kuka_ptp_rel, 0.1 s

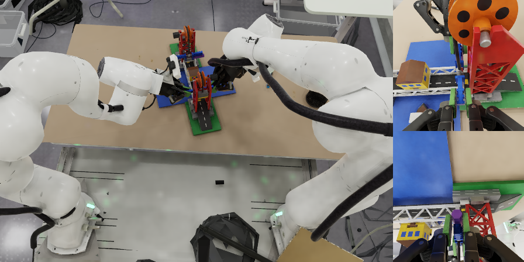R joints 18 3 8 -129 39 130 77, 443 -90 83, -14 48 -87, -96 -28 0, 15. L joints -14 -2 -26 -140 -100 154 124, 414 12 89, 21 -74 -63, -96 -27 -1, 12. Camera -224 -27 1051, 44 0 -90, 4 -100 2

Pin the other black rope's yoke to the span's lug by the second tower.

R: PTP_REL {A1 0.09, A2 0.01, A3 0.08, A4 0.01, A5 0.03, A6 0.08, A7 0.15}
R: GRIP(0.0)
L: GRIP(0.0)
